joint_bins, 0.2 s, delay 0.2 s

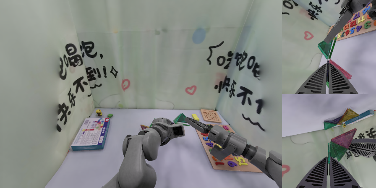R joints -97 -27 23 -107 -135 14 -54, 345 -227 158, 72 69 1, -65 68 34, 6. L joints 66 16 59 -135 78 55 -53, 330 -129 141, 75 -45 -49, -62 -20 -76, 4. Base. Camera -120 24 584, 87 0 -50, 0 -100 0

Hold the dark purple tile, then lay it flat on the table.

128 128 135 127 146 152 142 0 128 128 128 128 128 128 128 0 128 128 128
